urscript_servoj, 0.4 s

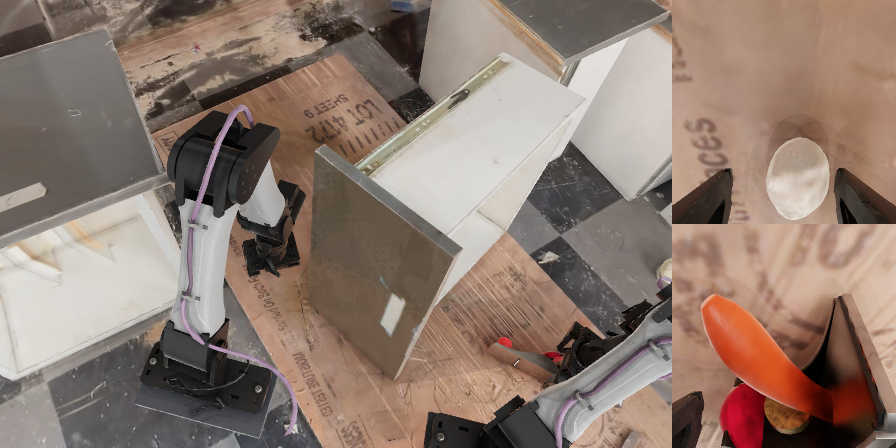R joints -44 129 50 -24 -15 63, 203 -360 30, 2 34 -94, -95 30 9, 83. L joints -6 126 41 1 -11 -36, 284 232 21, 12 17 -98, 51 -85 -9, 52. Camera -153 -20 991, 50 12 -86, 24 -97 0
servoj([-0.7605, 2.2472, 0.8677, -0.4165, -0.2664, 1.1025]) # right
rq_move(19) # right
servoj([-0.1001, 2.2014, 0.7174, 0.0192, -0.1904, -0.6235]) # left
rq_move(108) # left

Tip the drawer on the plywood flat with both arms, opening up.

servoj([-0.7570, 2.2477, 0.8636, -0.4189, -0.2519, 1.1027]) # right
rq_move(16) # right
servoj([-0.0952, 2.2004, 0.7129, 0.0186, -0.1949, -0.6233]) # left
rq_move(107) # left
